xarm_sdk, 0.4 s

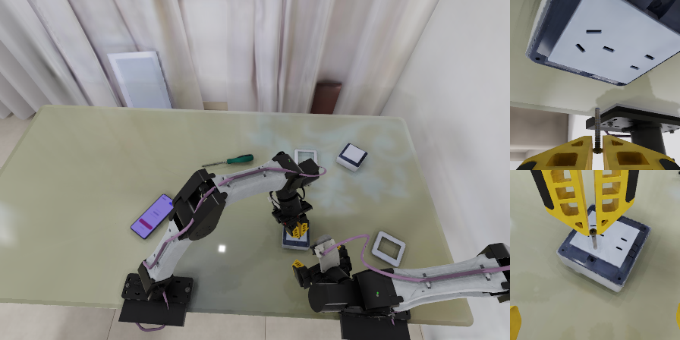R 97 -132 108, 69 38 -61, 47 -88 0, 93. L 166 -92 98, -49 -33 -81, 52 -85 2, 6. Camera -128 18 895, 54 4 -84, 7 -100 0
right.set_servo_cartesian([97.3, -132.1, 107.9, -179.8, -52.1, 28.2])
right.set_gripper_position(837)
left.set_servo_cartesian([165.9, -91.6, 97.6, 178.3, 36.2, 30.6])
left.set_gripper_position(52)

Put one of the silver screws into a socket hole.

right.set_servo_cartesian([97.3, -132.1, 107.9, -179.7, -52.1, 28.1])
right.set_gripper_position(850)
left.set_servo_cartesian([165.6, -92.3, 87.0, 182.4, 33.6, 35.9])
left.set_gripper_position(0)
